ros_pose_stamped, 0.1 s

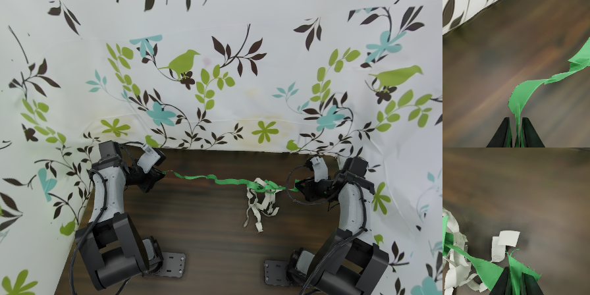R 263 -239 126, 44 49 -75, 43 -85 -30, 9. L 263 240 131, 45 -50 -74, -65 -75 11, 10. Camera -110 17 898, 55 2 -84, 7 -100 2
right_pose: {position: {x: 0.2632, y: -0.2386, z: 0.1265}, orientation: {x: -0.920, y: -0.170, z: -0.281, w: 0.215}}
right_gripper: {position: 0.0093}
left_pose: {position: {x: 0.2626, y: 0.2400, z: 0.1314}, orientation: {x: 0.880, y: -0.308, z: 0.317, w: 0.173}}
left_gripper: {position: 0.0096}

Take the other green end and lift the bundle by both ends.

right_pose: {position: {x: 0.2731, y: -0.2388, z: 0.0862}, orientation: {x: -0.929, y: -0.151, z: -0.259, w: 0.219}}
right_gripper: {position: 0.0000}
left_pose: {position: {x: 0.2736, y: 0.2422, z: 0.0868}, orientation: {x: 0.896, y: -0.283, z: 0.289, w: 0.184}}
left_gripper: {position: 0.0000}
